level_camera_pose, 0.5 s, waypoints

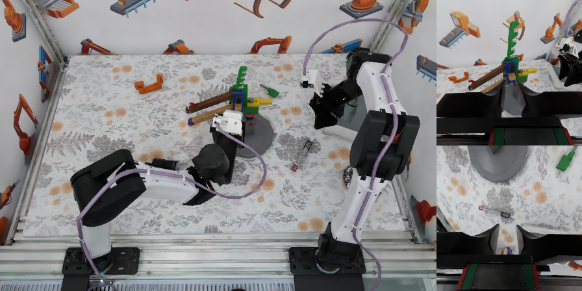R 309 828 569, -52 85 8, 33 11 94, 42. L 47 730 514, 19 -15 97, 98 -4 -20, 27. Camera 948, 1 87 50, 100 -1 0
R577707392448585508533511594042 L512682378519485597598496480027

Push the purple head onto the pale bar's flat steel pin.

R589704389492598520559489580041
